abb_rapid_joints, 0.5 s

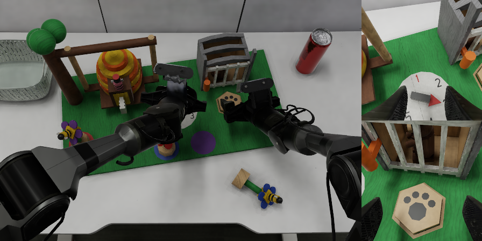R joints 16 113 -48 -18 -22 16, 434 -152 67, 71 34 -62, 37 -92 -9, 80. L joints -47 113 -79 53 36 -76, 405 8 143, 67 -8 -74, -14 -99 -2, 35. Camera -1 -8 889, 41 1 -91, 2 -100 0
T_ROB_R: MoveAbsJ [16.1,113.4,-48.0,-18.0,-22.2,15.6], vmax, fine, tool0;
T_ROB_R: g_MoveTo 80.2;
T_ROB_L: MoveAbsJ [-47.4,113.2,-79.1,52.6,35.9,-75.9], vmax, fine, tool0;
T_ROB_L: g_MoveTo 35.0;

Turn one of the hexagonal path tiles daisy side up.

T_ROB_R: MoveAbsJ [24.8,114.0,-66.9,-22.9,21.6,34.1], vmax, fine, tool0;
T_ROB_R: g_MoveTo 81.6;
T_ROB_L: MoveAbsJ [-45.4,106.4,-72.1,51.1,36.3,-73.8], vmax, fine, tool0;
T_ROB_L: g_MoveTo 36.3;
